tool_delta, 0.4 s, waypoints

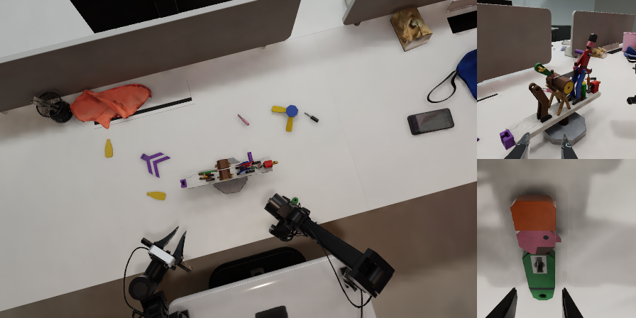R 188 1321 45, 13 96 23, -87 0 50, 35. L -174 1143 -36, 51 3 86, 86 -1 -51, 24. Camera 1353, 0 99 16, 100 0 0

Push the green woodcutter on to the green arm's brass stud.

R500500512500500499501 L500499500499500501501
